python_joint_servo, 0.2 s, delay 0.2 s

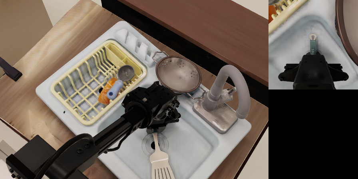R joints -4 12 20 6 57 -52, 311 -19 42, -1 4 -100, 69 -72 -4, 12. Camera 82 -127 746, 36 25 -90, 57 -82 0
arm.servo_j([-0.074, 0.212, 0.355, 0.096, 1.000, -0.901])
arm.gripper.move(0.012)

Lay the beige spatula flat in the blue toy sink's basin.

arm.servo_j([-0.068, 0.218, 0.356, 0.084, 0.998, -0.893])
arm.gripper.move(0.028)
